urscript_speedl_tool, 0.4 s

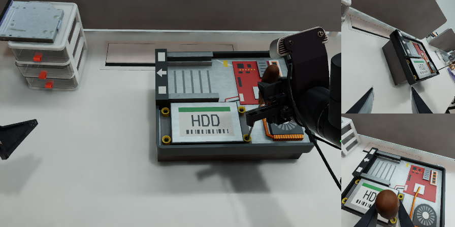R 169 415 347, -30 50 81, 94 -1 35, 23. L -242 488 308, 64 29 71, 65 -69 -31, 44. Camera 701, 1 82 57, 100 -2 0

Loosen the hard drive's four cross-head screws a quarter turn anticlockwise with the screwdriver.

speedl(in_tool([-0.022, 0.001, 0.022, 0.22, 0.02, -0.13]), a=5) # right
rq_move(255) # right
speedl(in_tool([0.000, 0.000, 0.000, 0.00, 0.00, 0.00]), a=5) # left
rq_move(127) # left
